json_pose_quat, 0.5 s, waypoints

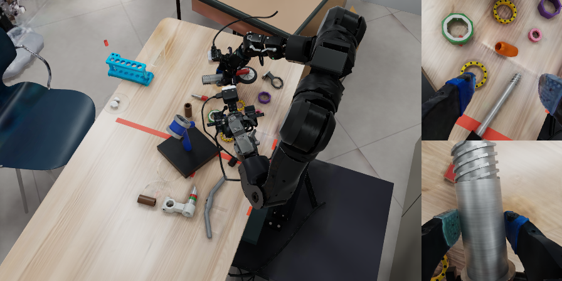R 348 -233 66, 49 20 -85, 45 -89 5, 35. L 222 -61 133, 20 -67 -72, -87 -46 19, 55. Camera -20 739 1240, 21 -52 -83, -93 -38 0
{"right": {"position": [0.348, -0.233, 0.066], "rotation": [0.042, -0.934, -0.226, -0.275], "gripper": 0.035}, "left": {"position": [0.222, -0.061, 0.133], "rotation": [0.266, 0.811, -0.447, 0.267], "gripper": 0.055}}

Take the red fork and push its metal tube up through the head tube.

{"right": {"position": [0.288, -0.195, 0.109], "rotation": [0.071, -0.789, -0.430, -0.433], "gripper": 0.000}, "left": {"position": [0.212, -0.070, 0.228], "rotation": [0.426, 0.701, -0.497, 0.282], "gripper": 0.045}}
